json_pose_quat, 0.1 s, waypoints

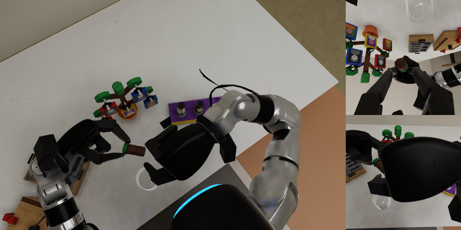R 220 23 217, 62 51 -60, -62 78 3, 37, tips -4 75 146, 1 128 143, -47 55 75. L 275 66 198, -78 -61 -15, 62 -78 -3, 27, tips 12 84 134, 13 129 132, 55 59 66. Camera 116 21 765, 28 -17 -95, -54 -84 -1
{"right": {"position": [0.220, 0.023, 0.217], "rotation": [0.420, -0.287, 0.846, 0.160], "gripper": 0.037, "thumb": [-0.004, 0.075, 0.146], "index": [0.001, 0.128, 0.143], "middle": [-0.047, 0.055, 0.075]}, "left": {"position": [0.275, 0.066, 0.198], "rotation": [0.202, 0.711, 0.259, -0.621], "gripper": 0.027, "thumb": [0.012, 0.084, 0.134], "index": [0.013, 0.129, 0.132], "middle": [0.055, 0.059, 0.066]}}

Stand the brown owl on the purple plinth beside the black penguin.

{"right": {"position": [0.219, 0.023, 0.219], "rotation": [0.420, -0.289, 0.845, 0.161], "gripper": 0.045, "thumb": [-0.004, 0.076, 0.146], "index": [0.001, 0.127, 0.143]}, "left": {"position": [0.274, 0.066, 0.198], "rotation": [0.200, 0.714, 0.261, -0.618], "gripper": 0.018}}
